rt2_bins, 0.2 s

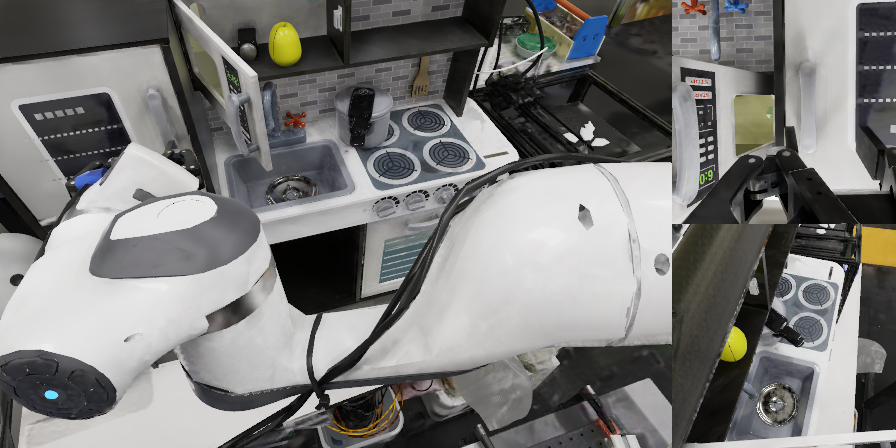R 525 574 802, 96 -9 -27, 10 100 2, 48. Camera 66 474 1151, 61 -19 -77, -30 -95 0

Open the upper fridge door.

0 150 126 121 128 128 130 115
